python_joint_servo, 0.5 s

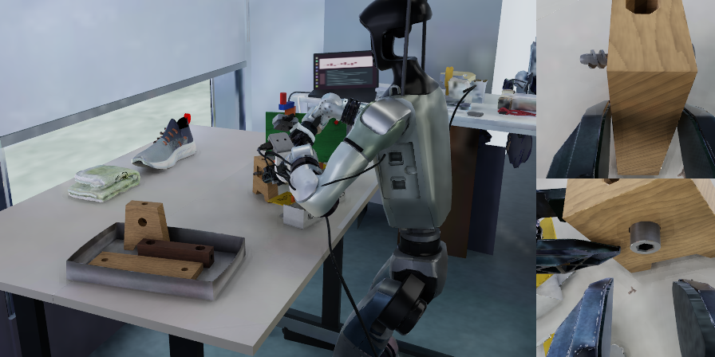R joints -48 -40 13 11 35 65 58, 318 -72 80, 15 82 -55, 71 -48 -51, 28. L joints -38 36 -41 -24 -58 42 32, 320 -2 61, 72 -50 -48, -57 -82 0, 28. Camera -339 1240 549, 45 -83 -33, -88 -47 0
right.servo_j([-0.833, -0.697, 0.230, 0.186, 0.612, 1.141, 1.014])
right.gripper.move(0.028)
left.servo_j([-0.665, 0.623, -0.719, -0.416, -1.020, 0.737, 0.567])
left.gripper.move(0.028)

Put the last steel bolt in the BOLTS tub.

right.servo_j([-0.854, -0.672, 0.231, 0.201, 0.604, 1.139, 0.998])
right.gripper.move(0.030)
left.gripper.move(0.000)
